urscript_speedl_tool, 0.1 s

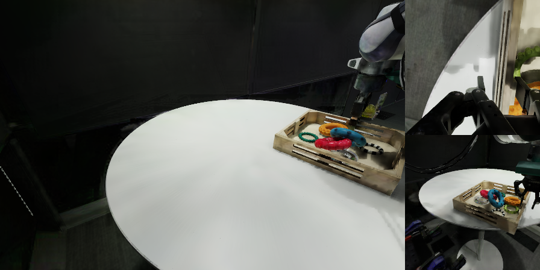R 531 321 629, 0 100 1, -71 1 -70, 40. Camera 369, -2 49 87, 100 4 0

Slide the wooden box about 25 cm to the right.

speedl(in_tool([-0.003, -0.002, -0.001, 0.00, 0.00, 0.00]), a=5)
rq_move(139)
